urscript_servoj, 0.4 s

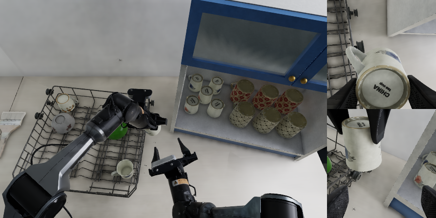R joints 74 97 -32 76 -65 -49, 274 -65 185, 96 14 -23, 21 -93 31, 82. L joints -37 110 -99 -6 63 -24, 348 1 217, 25 -29 -92, -25 -94 22, 54. Camera 11 -2 871, 52 -7 -85, -6 -100 4
servoj([1.2927, 1.6937, -0.5524, 1.3184, -1.1387, -0.8545]) # right
rq_move(46) # right
servoj([-0.6496, 1.9136, -1.7200, -0.1099, 1.1073, -0.4154]) # left
rq_move(116) # left

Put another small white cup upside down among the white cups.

servoj([1.2927, 1.6943, -0.5532, 1.3184, -1.1376, -0.8545]) # right
rq_move(44) # right
servoj([-0.7285, 1.9667, -1.7854, -0.0489, 1.1044, -0.8230]) # left
rq_move(150) # left
